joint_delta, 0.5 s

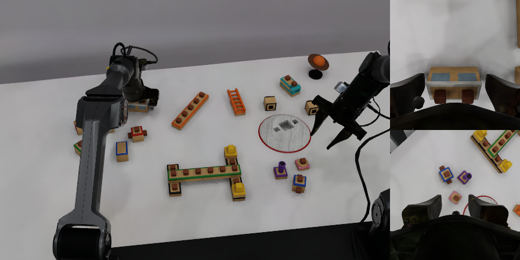R joints -9 100 -54 29 57 20, 279 -250 149, -4 40 -92, 70 66 25, 44. L joints -11 157 -130 2 48 1, 583 207 21, 34 -7 -94, 22 98 0, 85. Camera -489 151 1047, 68 -7 -73, -11 -99 0

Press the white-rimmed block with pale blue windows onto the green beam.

R500500500500500500501 L500500500500499500458
